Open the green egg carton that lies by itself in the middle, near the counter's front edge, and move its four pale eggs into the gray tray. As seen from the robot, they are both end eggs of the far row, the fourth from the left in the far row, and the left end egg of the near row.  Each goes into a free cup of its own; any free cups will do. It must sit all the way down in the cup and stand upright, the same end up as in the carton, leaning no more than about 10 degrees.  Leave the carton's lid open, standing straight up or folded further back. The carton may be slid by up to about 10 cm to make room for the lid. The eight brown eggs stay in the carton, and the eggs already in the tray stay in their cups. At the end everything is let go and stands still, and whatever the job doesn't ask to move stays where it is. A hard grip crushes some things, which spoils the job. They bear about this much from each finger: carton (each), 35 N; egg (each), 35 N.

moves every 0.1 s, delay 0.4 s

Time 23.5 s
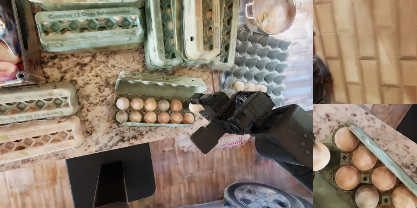C603 R571651241500600499433500574040e621558177 L393604283516525595598501483095e414633167

R498497501
R498499500
R498499500
R498499500
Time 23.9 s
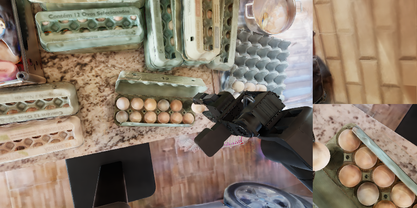C603 R571646241500600500433500574040e621558175 L393604283516525595598501483095e414633167

R498499500
R498499499
hold
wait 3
R510499504500504500500e500499497
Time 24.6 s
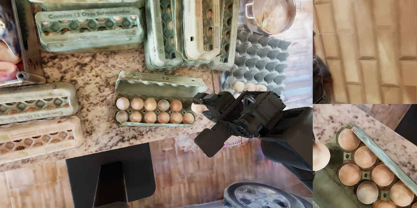C603 R571646241500600500432500574040e621558174 L393604283516525595598501483095e414633167

R536497512501514499500e499498489
R568493519502525499500e497497479
R589487518503533500500e496496473
R596482512504534501500e494496472
R585482504505529501500e494496476
R557487500504520501500e496498484
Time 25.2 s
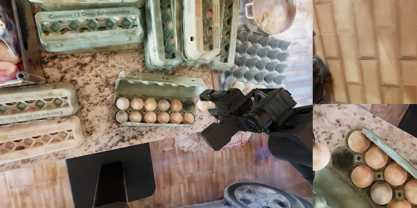C603 R580645244500600500442500582040e620557172 L393604283516525595598501483095e414633167

R524494498502508500500e498499493
R506498500
hold
hold
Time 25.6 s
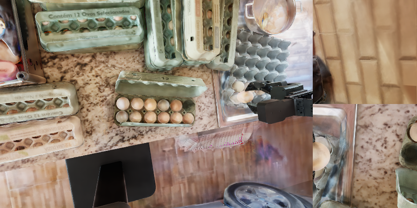C603 R613638249499600506481494598040e619556162 L393604283516525595598501483095e414633167

hold
R504501501499501500500e501500502
R513503502e502500506
R523505505498503500500e503500511
R533507506498506500500e504500516
R539508507497506501500e504500521
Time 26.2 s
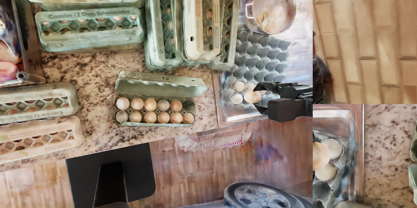C603 R617637249499600507485493599040e619556161 L393604283516525595598501483095e414633167

R545508506497507501500e505501524
R547507507497507500500e504501525
R545506505498507499500e503502525
R542505504498507499500e502502524
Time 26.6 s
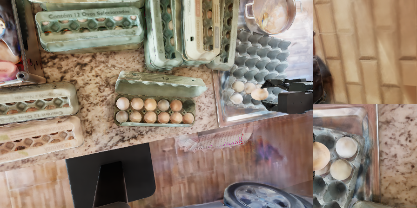C603 R627639252499600505490495599040e619556166 L393604283516525595598501483095e414633167

R537504502499506500500e501503523
R530503502499505500500e501503520
R523503500499505500500e500502516
R513502500e500502510
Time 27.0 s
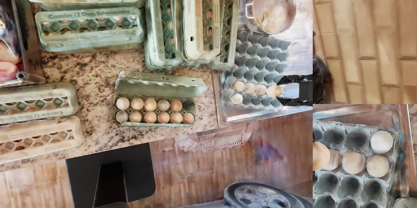C603 R646641254500600502500498600040e621556175 L393604283516525595598501483095e414633167

R506501500e500501504
hold
hold
hold
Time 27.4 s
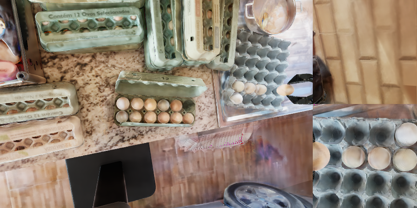C603 R657642255500600501506499600040e621557182 L393604283516525595598501483095e414633167

hold
R499506500501501499500
R498512500501501498500
R497515497501501497500
R497515497501502497500
R497515496501502498500
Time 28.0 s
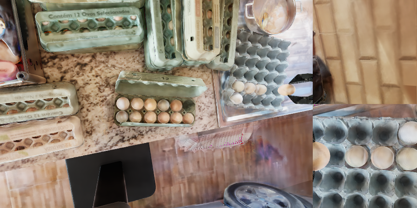C603 R658643256500600501507499600040e621557183 L393604283516525595598501483095e414633167

R498514498501501498500
R499513497501501498500
R498511498501501498500
R499508497
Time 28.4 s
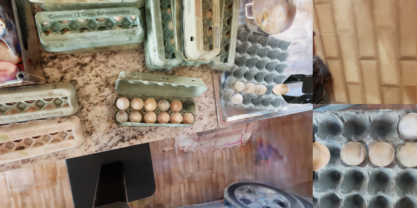C603 R656648256503600504510496599040e621557180 L393604283516525595598501483095e414633167

R499507498
R501508498
R500509499
R500508499
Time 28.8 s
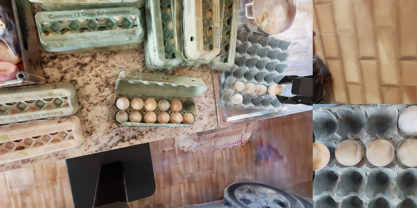C603 R656653256506600506511493599040e621557179 L393604283516525595598501483095e414633167

R500507499
R501506499
R501505499
R501505500
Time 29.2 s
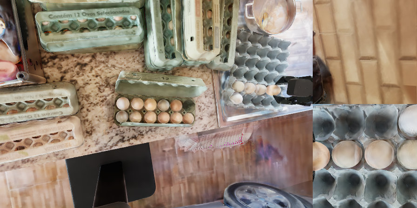C603 R656656256506600506511493599040e621557180 L393604283516525595598501483095e414633167

R500505500
R500505499
R500505499
R500505499
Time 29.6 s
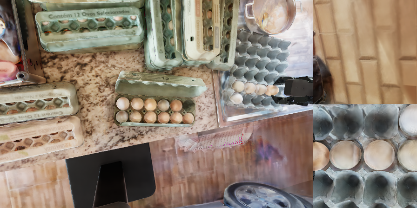C603 R656658256506600506511494599040e621558181 L393604283516525595598501483095e414633167

R500505500
R500505500
R500505500
R500505500
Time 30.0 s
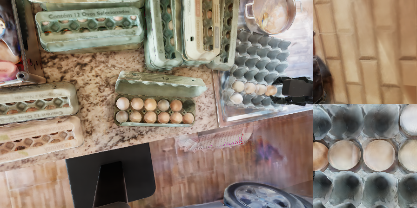C603 R656660255506600506511494599040e621558181 L393604283516525595598501483095e414633167

R499505500
R499504500
R499503500
R499503500
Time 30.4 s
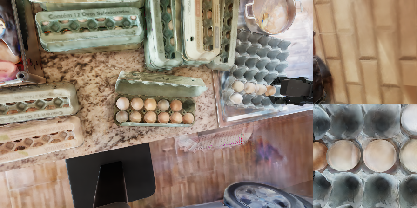C603 R656662255506600506511494599040e621558182 L393604283516525595598501483095e414633167

R499503500
R499503500
R499503500
R499503500
R499503500
R499503500
R499503500
R499502500
R499502500
R499503500
R499501500500500500514
R500500500500500500508
R500500500500500500505
hold
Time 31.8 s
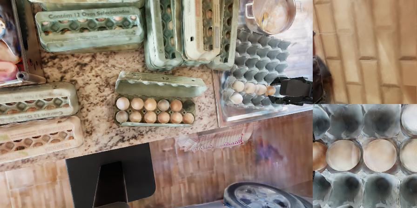C603 R656662255506600506511494599040e621559182 L393604283516525595598501483095e414633167

R500494500
R500488500
R500484501
R500484501
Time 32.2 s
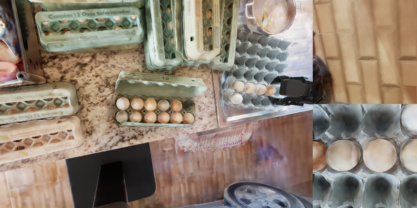C603 R656662255506600506511493599048e621558182 L393604283516525595598501483095e414633167

R501487501
R501493500
R501497500
hold
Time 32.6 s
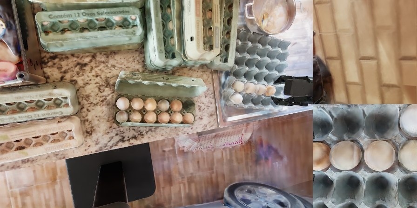C603 R656658255506600505511494599048e621558181 L393604283516525595598501483095e414633167

hold
hold
R482498505499494502500e500498501
R433494515497478509500e500494505
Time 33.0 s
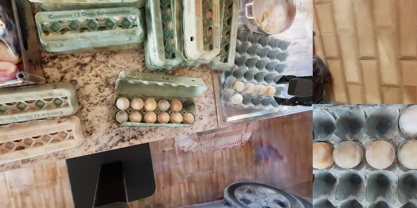C603 R656655255506600506511494599048e621557180 L393604283516525595598501483095e414633167

R377488515494459516500e500491512
R348482499491446519500e499491517
R355478474489443518500e499493519
R387479461491451514500e499495517
R433486467495468508500e499497510
R475495483497487503500e500499504
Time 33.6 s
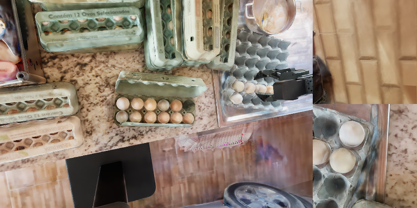C603 R621651258489599498470499595048e621555182 L393604283516525595598501483095e414633167

R494500496
hold
hold
hold
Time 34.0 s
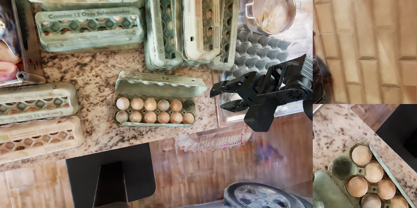C603 R583643245480596478422499563048e620553188 L393604283516525595598501483095e414633167

hold
R496502500500499500500e500502502
R484507502501493501500e499508510
R468514503501485502500e498516521
R451518505502478503500e495524533
R439520505503471503500e491528542
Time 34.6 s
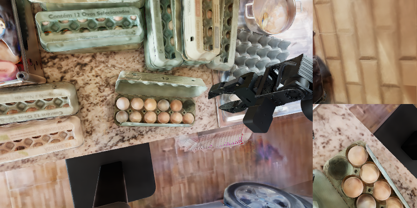C603 R582643245480595477422499562048e620554189 L393604283516525595598501483095e414633167

R430518505505466503500e485530549
R425516504506464503500e478529554
R424513502508462503500e471526556
R425508501510460502500e466521555
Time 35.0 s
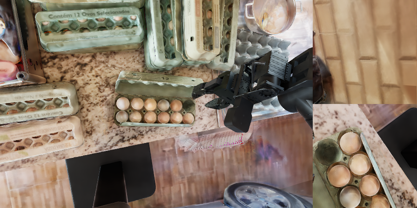C603 R569649245484595475409496542048e618560198 L393604283516525595598501483095e414633167

R429504499511461502500e461515553
R435501498512464501500e460510547
R444499497512468501500e461506540
R454498496510473501500e465503532
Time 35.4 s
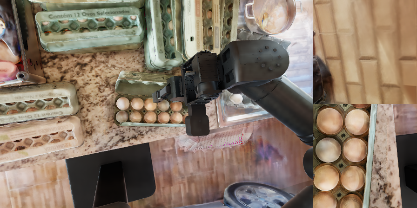C603 R540656246494598479401492491048e608571218 L393604283516525595598501483095e414633167

R467497496508480500500e472500523
R480498498505488500500e483499514
R492499499502495500500e493499506
hold
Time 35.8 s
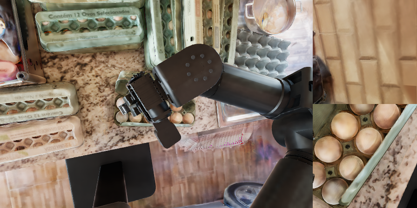C603 R516657245500600494417496445048e593575235 L393604283516525595598501483095e414633167

hold
hold
hold
R500508500e499505499
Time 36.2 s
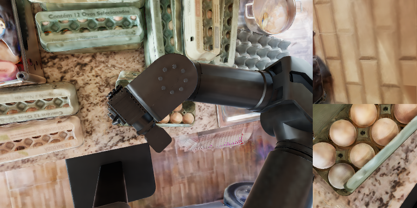C603 R509657244500600500426500433048e586576240 L393604283516525595598501483095e414633167

R501523500e498516496
R502528498e498520495
R501516496e499512496
R500504497
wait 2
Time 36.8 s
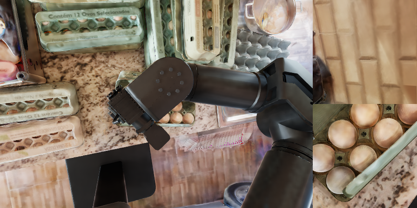C603 R510662245500600501426501433048e585578240 L393604283516525595598501483095e414633167

hold
R500501500500500500494
R500501500500500500494
R500500500500500500488
R500500500500500500488
R500500500500500500488
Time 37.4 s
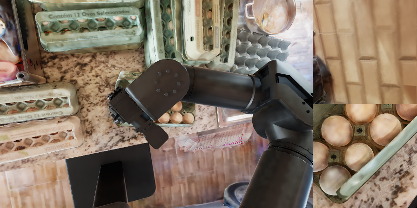C603 R510665244500600500426500433047e585581239 L393604283516525595598501483095e414633167

R500500500500500500488
R500500500500500500494
R500500500500500500494
R500494500500500500494
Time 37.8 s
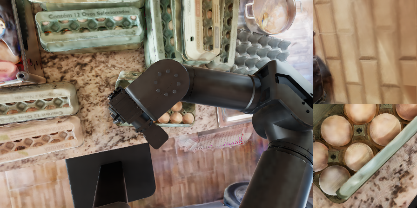C603 R510665244500600500426500433040e585581239 L393604283516525595598501483095e414633167

R500488500500500500504
R500484501
R500484501
R499484501
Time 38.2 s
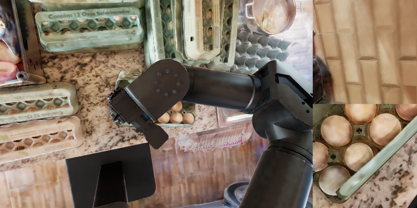C603 R510664244500600500426500433040e585581239 L393604283516525595598501483095e414633167

R499484501
R499487501
R500487501
R500486500
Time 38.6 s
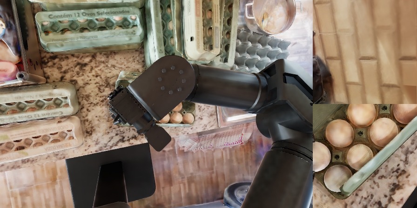C603 R510659244500600500426500433040e586578239 L393604283516525595598501483095e414633167

R500484501
R500484501
R499484501
R499484501
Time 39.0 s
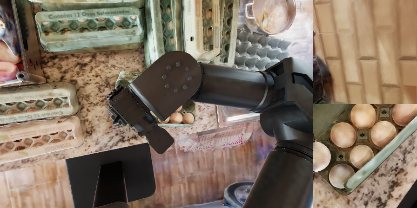C603 R510654244500600500426500433040e586576240 L393604283516525595598501483095e414633167

R500487501
R500493501
R500498500e500493501
Re500494501
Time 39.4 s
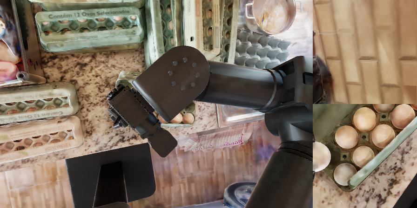C603 R510648244500600500426500433040e587573240 L393604283516525595598501483095e414633167

hold
hold
hold
hold
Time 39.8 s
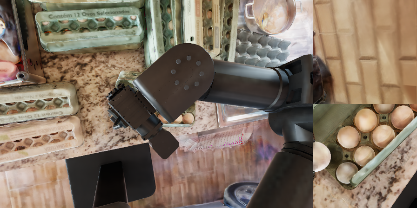C603 R510645244500600500426500433040e587571241 L393604283516525595598501483095e414633167

R506500502499502500500e505500496
R522500506497506500500e517503486
R546499510494512501500e533504471
R569499511492518501500e544502456
R588498507492521499500e547497445
R599494500493522497500e544489439
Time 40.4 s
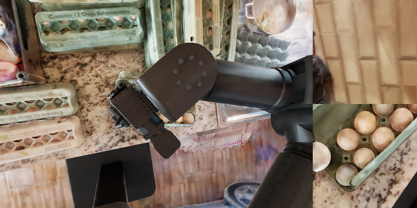C603 R512645245500600499425499434040e590570238 L393604283516525595598501483095e414633167

R602489492494521496500e537481438
R594485487497518496500e528476444
R575484486498514496500e518477455
R546488489499508497500e509485473
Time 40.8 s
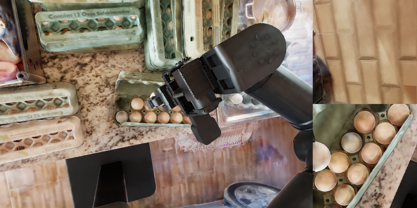C603 R541643249499599490412494453040e605569222 L393604283516525595598501483095e414633167

R518495496500504498500e503494490
R504499499
hold
hold
